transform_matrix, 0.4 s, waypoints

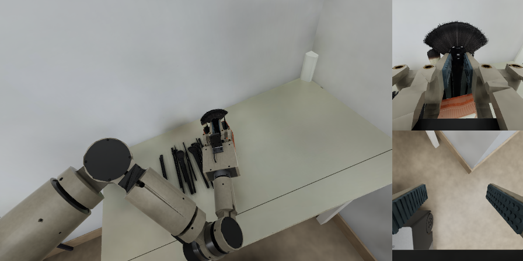R 411 -447 -234, 32 -3 -95, -2 -100 2, 76. L 678 192 171, 91 38 -16, 40 -92 7, 18. Base. Head 25 53. Camera 341 19 607, 53 39 -75, 35 -91 -23
right matrix: 0.947 -0.022 0.320 0.411 -0.014 -1.000 -0.028 -0.447 0.320 0.022 -0.947 -0.234; gripper: 0.076
left matrix: 0.123 0.397 0.910 0.678 0.126 -0.916 0.382 0.192 0.984 0.068 -0.163 0.171; gripper: 0.018
base: 0.000 0.000 0.000
head: 0.436 0.922

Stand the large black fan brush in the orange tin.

right matrix: 0.947 -0.022 0.319 0.410 -0.014 -1.000 -0.028 -0.447 0.320 0.022 -0.947 -0.235
left matrix: 0.125 0.397 0.909 0.677 0.125 -0.916 0.382 0.191 0.984 0.066 -0.164 0.155; gripper: 0.000
base: 0.000 0.000 -0.001
head: 0.429 0.921
